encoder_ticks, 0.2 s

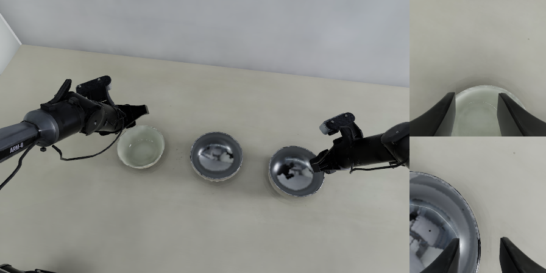R joints -7 112 -65 37 44 -68, 388 -264 71, 24 37 -90, 57 -80 -18, 35. L joints -10 99 -56 12 23 -45, 397 242 119, 50 0 -87, 35 -92 20, 36. Camera 31 -23 728, 50 8 -86, 15 -99 0
1968,3321,1307,2468,2553,1276,35,1930,3171,1410,2187,2311,1534,36

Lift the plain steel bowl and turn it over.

1979,3340,1313,2470,2534,1277,27,1930,3171,1410,2187,2311,1534,36
